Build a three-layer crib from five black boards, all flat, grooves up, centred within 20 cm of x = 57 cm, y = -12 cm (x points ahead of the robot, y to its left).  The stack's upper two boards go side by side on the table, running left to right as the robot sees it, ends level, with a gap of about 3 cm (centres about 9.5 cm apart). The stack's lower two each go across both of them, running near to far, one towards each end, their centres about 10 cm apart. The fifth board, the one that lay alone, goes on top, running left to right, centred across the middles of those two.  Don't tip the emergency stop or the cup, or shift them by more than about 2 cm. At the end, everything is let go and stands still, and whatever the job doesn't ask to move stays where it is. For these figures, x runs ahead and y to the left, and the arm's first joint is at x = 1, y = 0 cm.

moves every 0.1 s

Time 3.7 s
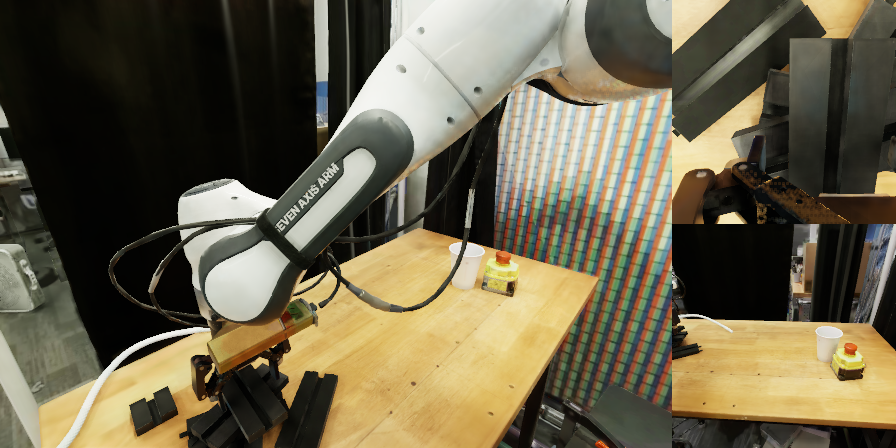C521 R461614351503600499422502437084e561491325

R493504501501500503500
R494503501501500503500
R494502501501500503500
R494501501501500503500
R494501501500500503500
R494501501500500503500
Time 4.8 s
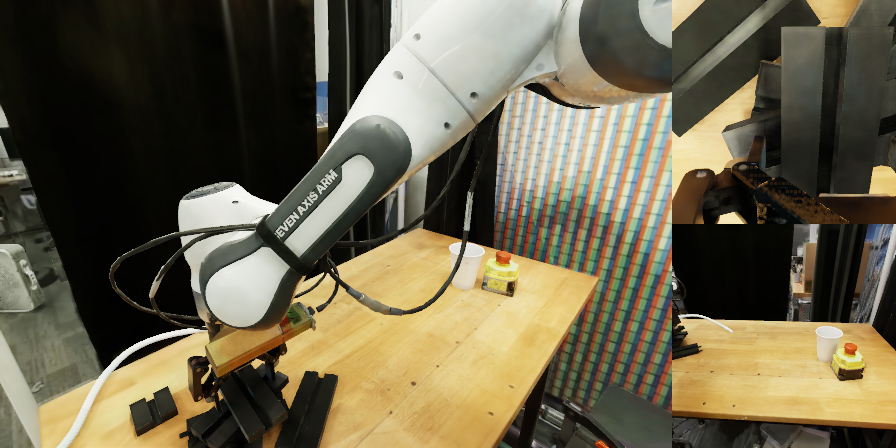C521 R460615351501600500422501437084e560491325

hold
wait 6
R501499500500500500460
R501499500500500500460
R501499500500500500460
R501499500500500500460
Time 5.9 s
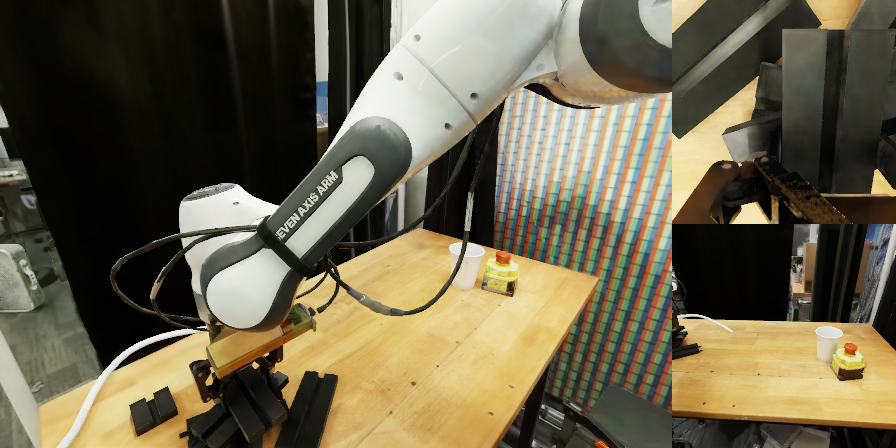C521 R460616351501600500422501437064e560491325

R501499500500500500460
R501499500500500500460
R501499500500500500460
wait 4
R500492500
R499486500
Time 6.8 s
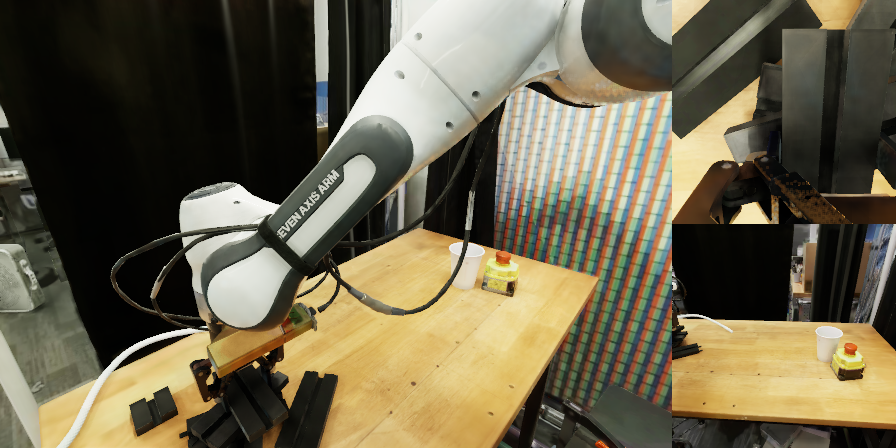C521 R460615351501600500422501437064e560491325

R506472507500499500490
R513460513499497500490
R533460530499491499490
R549463544499484498490
R562474554499478497490
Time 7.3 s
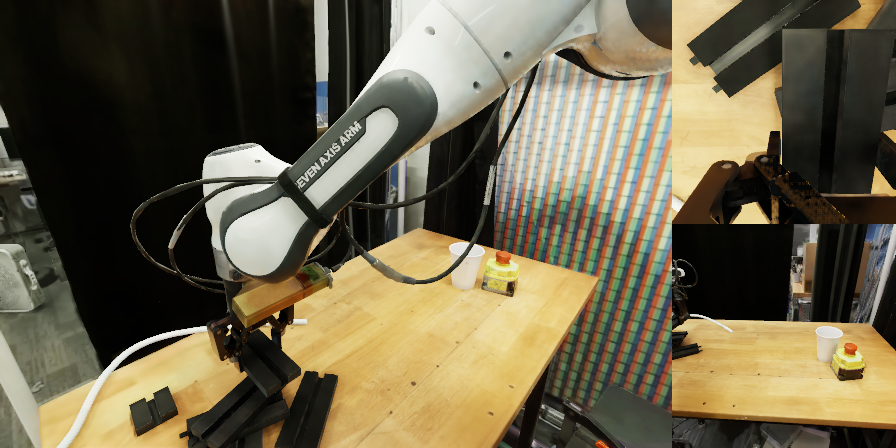C521 R466603362498600502429500430064e569485325

R567482557498474497490
R567490556498470497490
R565494554498467497490
R562497553498464498490
R559499553498463499490
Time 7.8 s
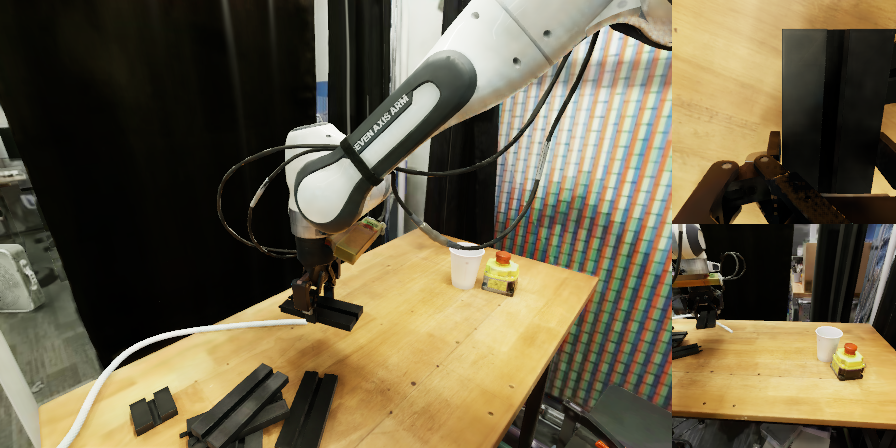C521 R489600385500600501457501410064e580479329

R557503554499462500490
R555506556499461500490
R553512556499461501490
R551516558499461501490
R545525555499463501490
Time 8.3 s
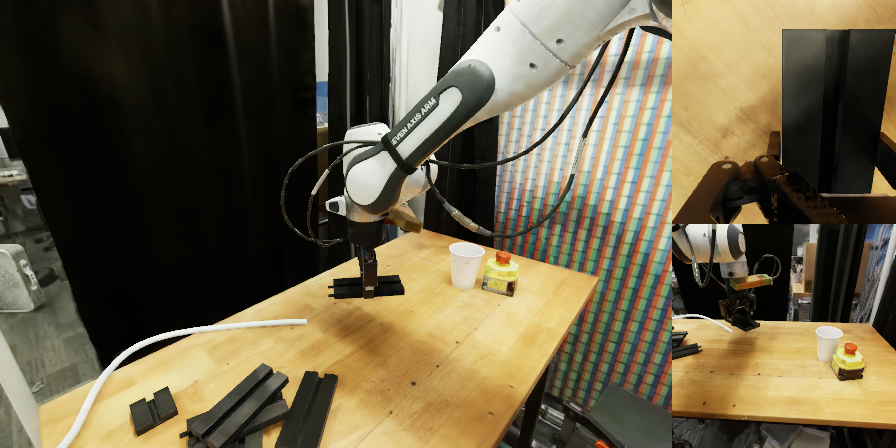C521 R514602408502600501504501400064e588478334

R539533552499464501490
R526540541499466501490
R515543533500468501490
R502536523500472501490
R495528517501474500490
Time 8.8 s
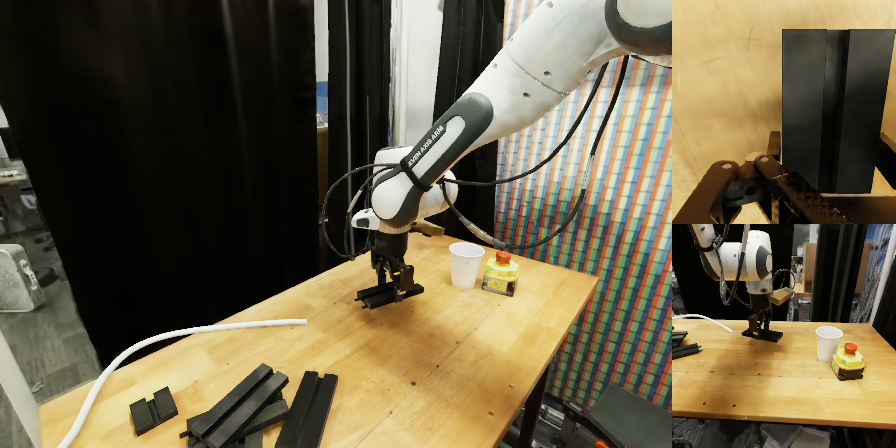C521 R529615421500600499546499411064e590483344

R490516513501482500490
R489508511501489500490
R489503511501494500490
R491502511501496500490
R492503510501497500490
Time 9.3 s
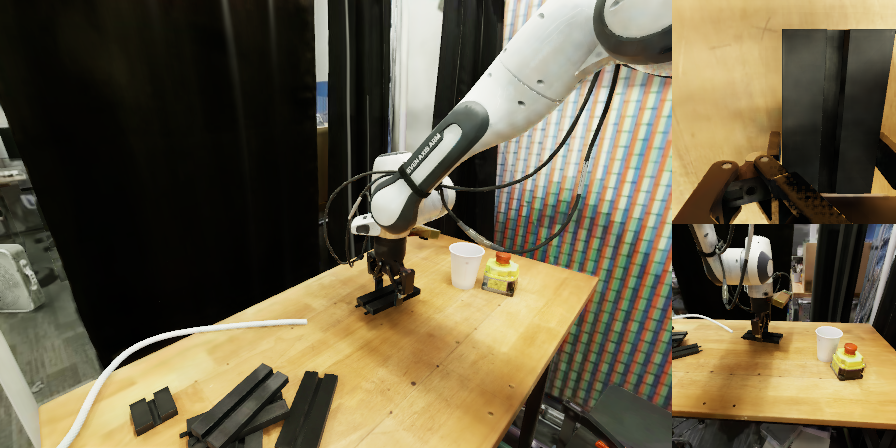C521 R528617422500600500555500416064e590485346

R493503510501497500490
R494504508
R495503506
R497502503
hold
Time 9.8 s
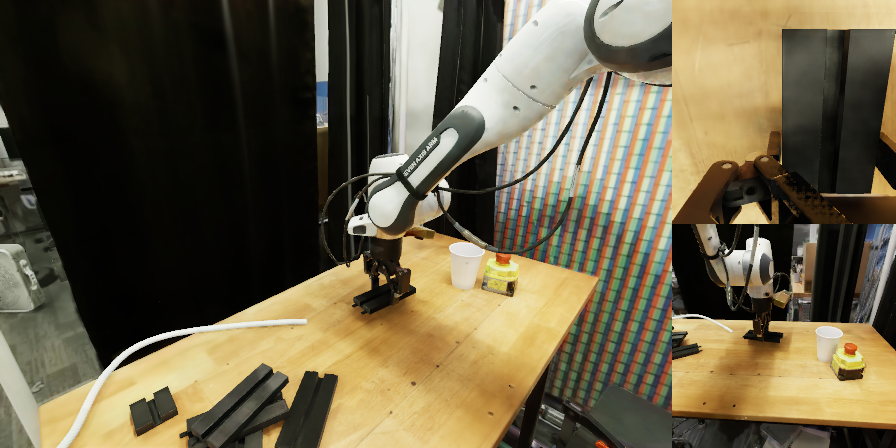C521 R526618424500600501557501418064e589487348

hold
R501499498
R502499498
R502499498
R502499498
R502499498
R502499498
R502499498
R502499498
R506505500
R509512502
R511518503
R511522505
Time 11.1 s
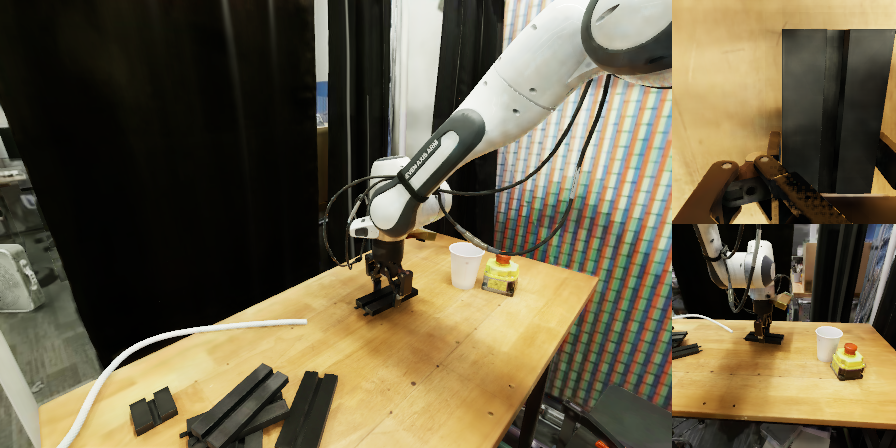C521 R528621425501600500557499418064e589487350

R507522505
R502520505
R499515505
R497512505
R497508506
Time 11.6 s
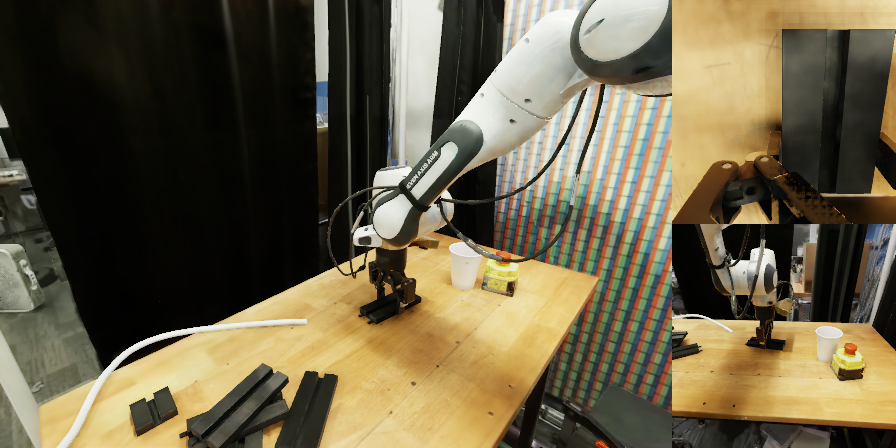C521 R530625424501600498557498418064e589489352

R497506506
R497505506
R497505506
R497505506
R498504505
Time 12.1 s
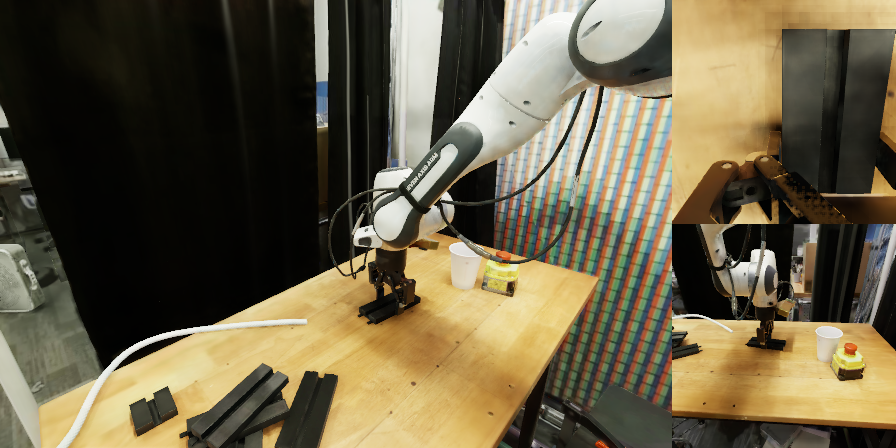C521 R530626425500600500557499418064e589490352

R499503503
R499502501
hold
hold
hold
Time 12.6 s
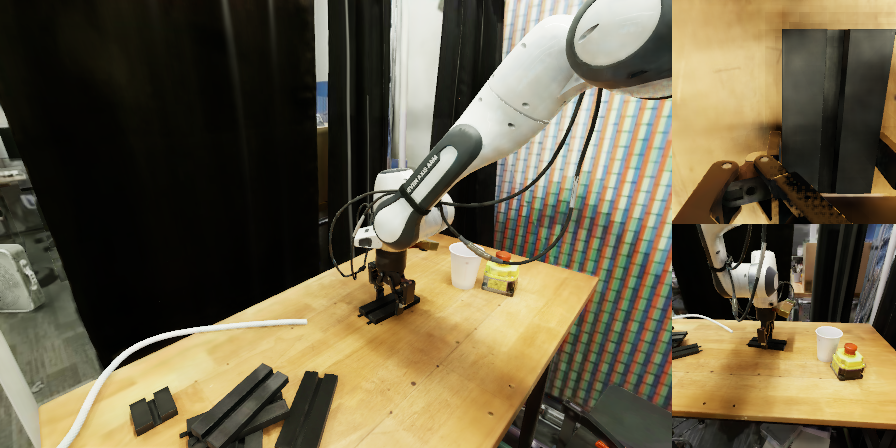C521 R529627426500600501557500418064e589490352

hold
hold
hold
R499501499499500500520
R499500499499500500520
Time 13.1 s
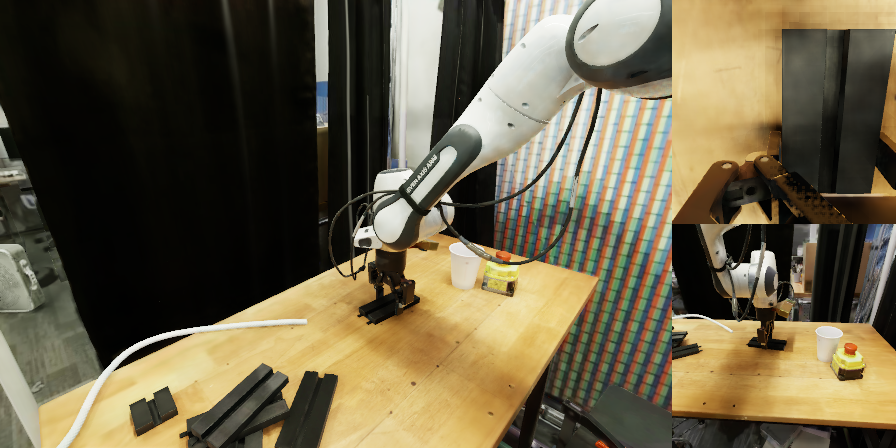C521 R529627426500600501557500418067e589490352

R499500499499500500520
R500499500500500500514
R500491501500501500505
R500483502
R497464498
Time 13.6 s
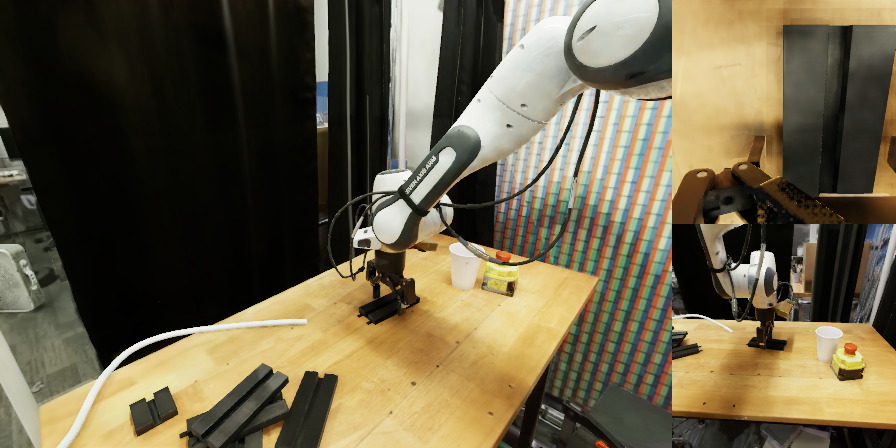C521 R529627426500600501557501418084e588490352

R495446493500500500500
R482434474499498499500
R469429457498496499500
R456438440497495499500
R451450429497494499500
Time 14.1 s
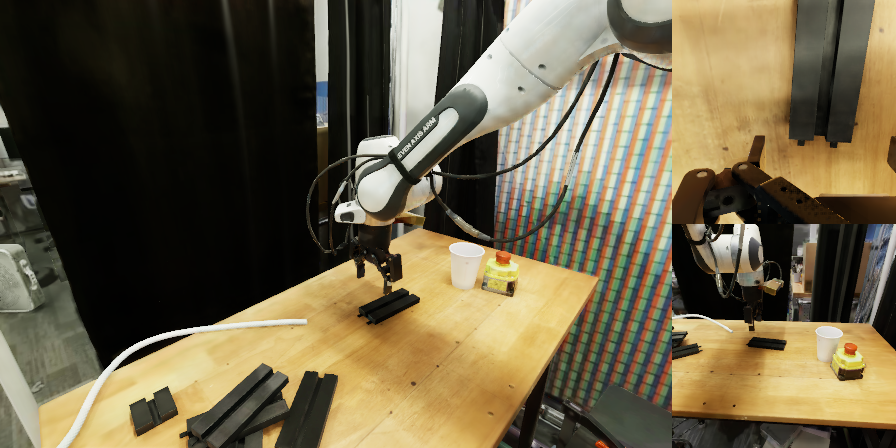C521 R516607418499600503562503422084e589483342

R450464424497494499500
R451473424497494499500
R452479426497494498500
R452482428497493498500
R451485430498493498500
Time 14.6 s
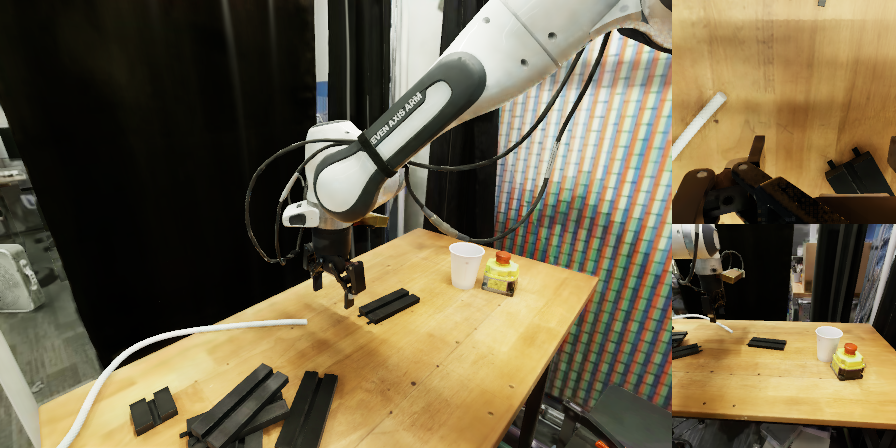C521 R493599391499600502572502430084e584479333

R449486432498493498500
R448488434499493498500
R446490436499492498500
R447495441499492497500
R447499445499493497500
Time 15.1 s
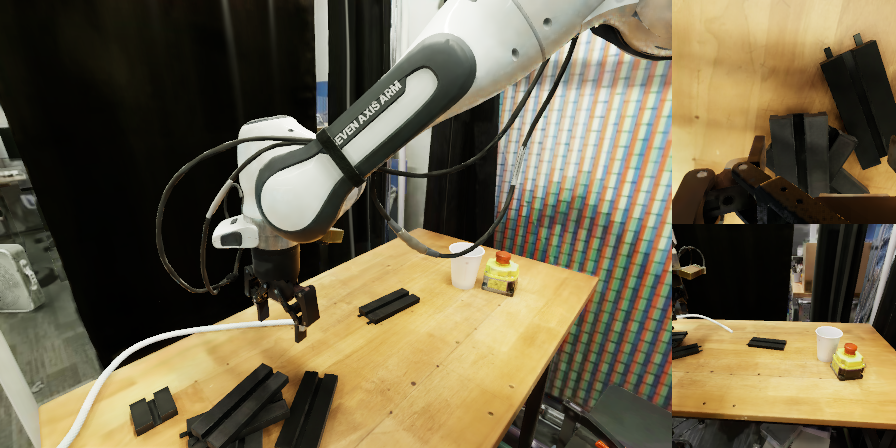C521 R474596366497600501579502439084e578480328

R454502456500493497500
R460503464500494497500
R473503478500495497500
R482502487500496497500
R491500497500498497500
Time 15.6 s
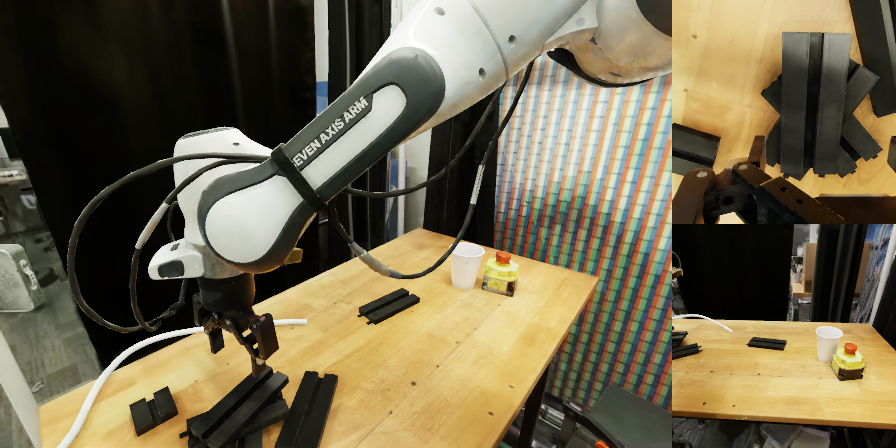C521 R459598350498600500585502448084e569485327

R497498501
R500496503
R501495502
R502495502
R502495502
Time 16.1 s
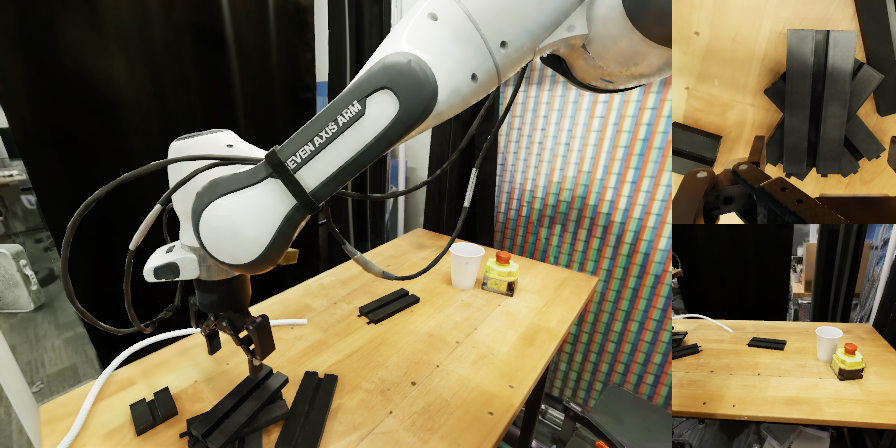C521 R458598350499600500586501448084e567487328

R502496501
R501497501
hold
hold
hold
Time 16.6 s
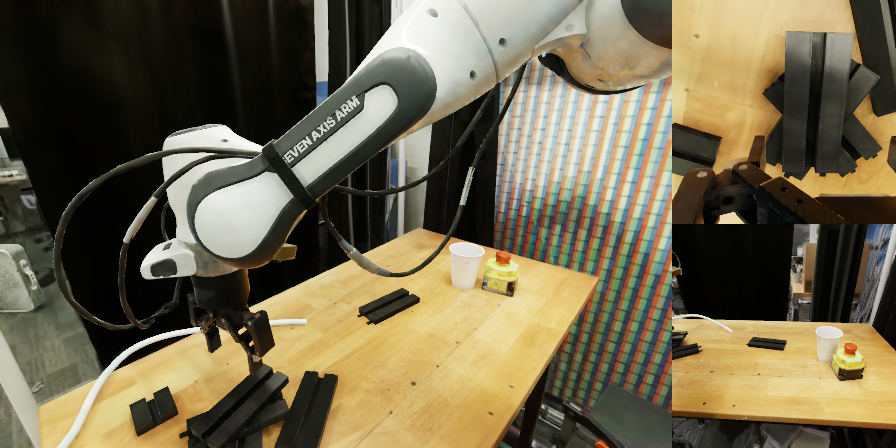C521 R458597350500600501586500448084e567487328

hold
hold
hold
hold
R500510499500501500500
R500521498
